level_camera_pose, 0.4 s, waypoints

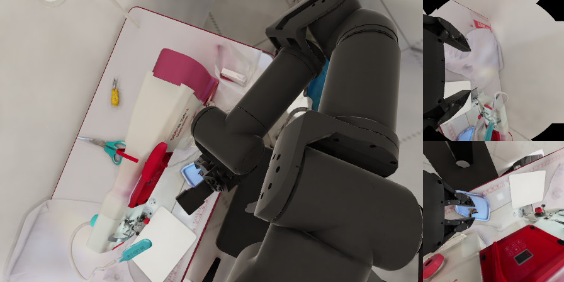R -162 751 -47, -43 90 -8, -58 -21 78, 34. L -393 602 -451, -64 56 52, 63 0 77, 108. Camera 816, -18 98 5, 98 18 0
R459688238457590492442479578034 L402650137436556552563500577108

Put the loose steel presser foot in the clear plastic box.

R474680275467593486433488573000
